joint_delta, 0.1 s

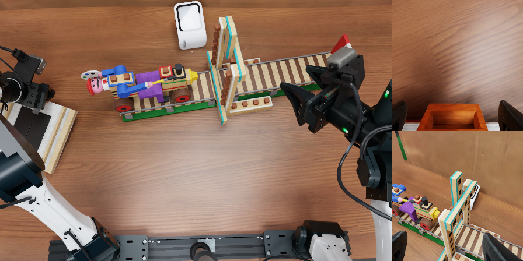R joints -5 53 64 -37 -41 -11, 288 -163 379, 76 57 -31, 58 -81 -9, 58. L joints 34 124 92 -43 21 51, 429 451 71, 42 -17 -89, -37 -93 0, 72. Camera 22 33 910, 31 -2 -95, -3 -100 1

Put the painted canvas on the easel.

R500500500500500500501 L499501494500494499501
